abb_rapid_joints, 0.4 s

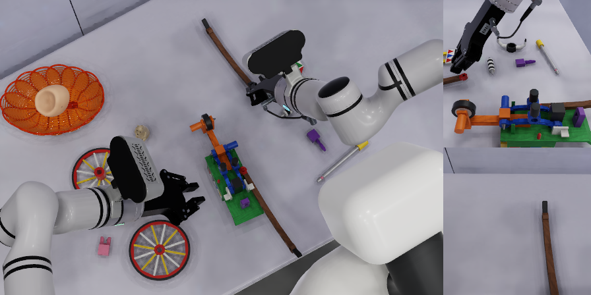R joints 53 100 -157 -86 -163 -64 275, 425 -111 50, 58 2 -82, 4 -100 1, 18. L joints -33 -86 119 62 73 72 274, 297 99 98, -10 -70 -71, -99 13 1, 19. Camera 14 224 1205, 28 -17 -94, -53 -85 0
T_ROB_R: MoveAbsJ [53.4,100.1,-156.7,-85.9,-163.0,-64.2,274.7], vmax, fine, tool0;
T_ROB_R: g_MoveTo 17.6;
T_ROB_L: MoveAbsJ [-32.6,-86.1,119.1,62.4,73.1,71.9,274.1], vmax, fine, tool0;
T_ROB_L: g_MoveTo 19.0;

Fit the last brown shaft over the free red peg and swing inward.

T_ROB_R: MoveAbsJ [52.9,100.7,-157.0,-85.0,-163.4,-63.0,274.5], vmax, fine, tool0;
T_ROB_R: g_MoveTo 18.3;
T_ROB_L: g_MoveTo 18.7;
